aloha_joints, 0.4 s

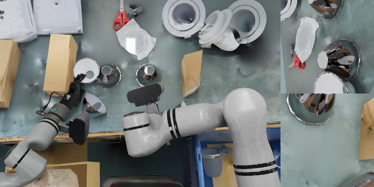R joints 100 93 -153 -91 -96 -97 -95, 303 -124 45, 25 -40 -88, 18 -88 45, 55. L joints -3 -91 112 126 161 55 -121, 408 193 50, 77 -24 -60, -57 18 -80, 60. Camera 152 1 864, 27 -1 -96, 0 -100 1
[-0.049, -1.583, 1.952, 2.201, 2.809, 0.962, -2.105, 0.94, 1.749, 1.621, -2.678, -1.596, -1.673, -1.691, -1.654, 0.86]

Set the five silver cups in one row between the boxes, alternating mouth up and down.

[-0.169, -1.256, 1.838, 2.212, 2.274, 1.016, -1.997, 1.00, 1.749, 1.621, -2.678, -1.596, -1.673, -1.691, -1.654, 0.81]
